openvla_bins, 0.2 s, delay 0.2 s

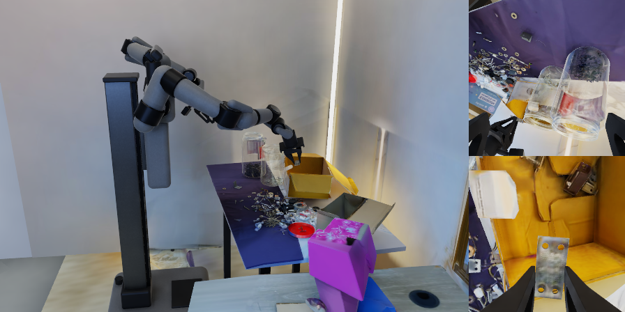R 266 21 1887, 32 81 50, 95 -25 -21, 22. L -115 -166 2077, 40 91 -3, 21 -5 98, 89. Camera 826, 0 -94 -34

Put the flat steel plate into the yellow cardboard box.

127 128 129 128 128 128 0 128 128 128 128 128 128 252
